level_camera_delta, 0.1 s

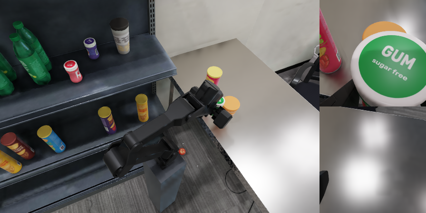R 607 592 132, 59 67 45, 60 0 -80, 86. L 227 672 477, 63 59 51, 63 -1 -77, 45. Camera 1139, 0 82 57, 100 0 0

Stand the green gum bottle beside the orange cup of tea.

R500500500500500500500 L551533468501522500495
